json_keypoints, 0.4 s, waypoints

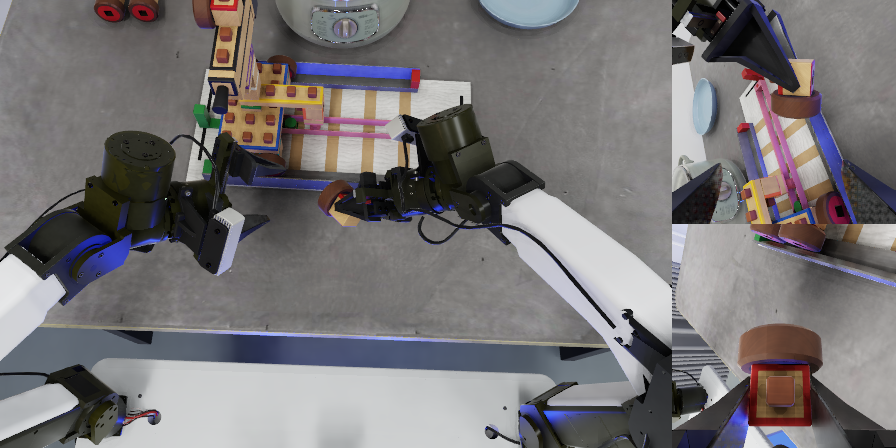R 270 -31 138, 7 78 -62, 29 -61 -74, 31. L 258 68 202, 42 -70 -58, -56 31 -77, 70. Camera -2 -28 795, 35 2 -94, 3 -100 -1
{"right": {"points": [262.5, -125.2, 212.0, 262.9, -15.8, 156.4, 277.7, -46.9, 118.8]}, "left": {"points": [207.6, 151.7, 272.4, 232.5, 82.3, 167.5, 282.9, 54.2, 237.0]}}

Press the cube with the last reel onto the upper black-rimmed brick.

{"right": {"points": [251.7, -110.3, 219.7, 257.9, -9.2, 154.6, 267.5, -20.4, 141.1]}, "left": {"points": [208.5, 141.6, 258.1, 229.4, 74.2, 151.1, 274.4, 38.3, 220.4]}}
